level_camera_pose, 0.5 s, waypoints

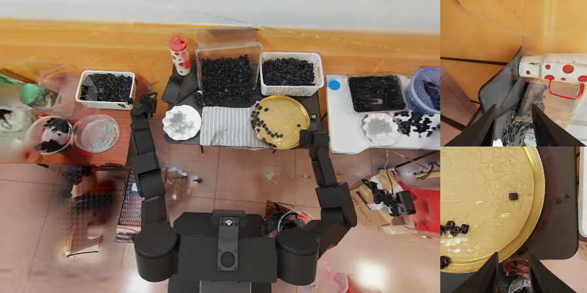R 415 1127 441, 1 91 42, 100 1 -4, 34. L -300 1131 645, 31 40 86, 18 -92 36, 39. Camera 1208, 2 95 33, 100 -2 0
R604782360501591542600501496034 L425783411531540586518408536039

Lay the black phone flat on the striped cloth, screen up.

R604782360501591542600500497035 L427801410533542584516409539040
